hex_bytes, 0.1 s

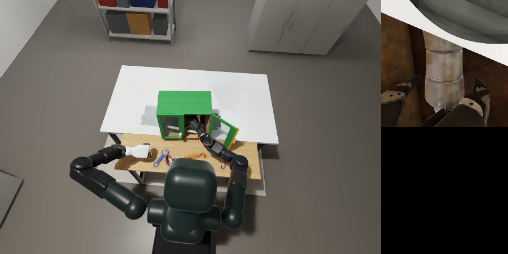R 67 1103 719, 13 0 99, -99 -1 13, 81, tips 23 47 203, 20 144 199, 3 69 135, -20 76 137, -43 84 138. L -257 1199 478, 24 89 39, 96 -15 -25, 31, tips 6 86 185, 10 139 181, 20 97 133, 42 104 129, 65 111 125. Camera 1277, 2 87 49, 100 -2 0

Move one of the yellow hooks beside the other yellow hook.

80080080080080080015F80080080080080080080080080080080080080080080087A8937C879081076FFFF800800800800800800800800800800800800800800800
